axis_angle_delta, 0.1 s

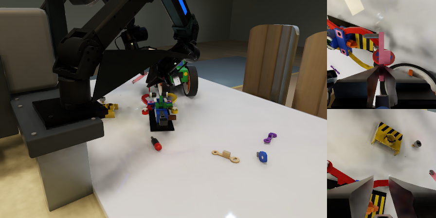R 336 -18 141, -45 54 -72, 32 84 43, 21. L 408 140 136, 6 -54 -84, 39 79 -48, 8. Camera -146 -737 383, 56 74 -37, 79 -61 0

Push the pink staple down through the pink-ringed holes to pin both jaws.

right gripper: 2.3
left position: -1.6 -1.2 0.2; rotation: -0.13 -0.46 -0.88 10.7; gripper: 0.0
